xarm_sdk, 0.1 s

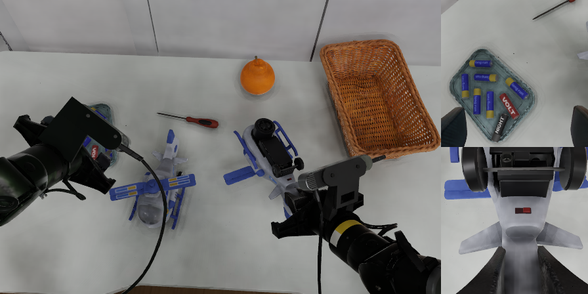R 273 -111 129, 62 44 -65, 45 -88 -16, 16. L 309 242 210, 67 -3 -74, -43 -83 -36, 68. Camera 16 0 761, 48 4 -88, 7 -100 0
right.set_servo_cartesian([273.1, -110.6, 129.4, -165.9, -47.7, 16.7])
right.set_gripper_position(135)
left.set_servo_cartesian([309.3, 242.1, 210.1, -154.3, -34.3, -42.9])
left.set_gripper_position(581)

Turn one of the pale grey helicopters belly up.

right.set_servo_cartesian([304.4, -110.8, 94.1, -180.1, -53.5, 34.9])
right.set_gripper_position(2)
left.set_servo_cartesian([318.0, 227.1, 181.5, -165.9, -21.3, -26.8])
left.set_gripper_position(583)
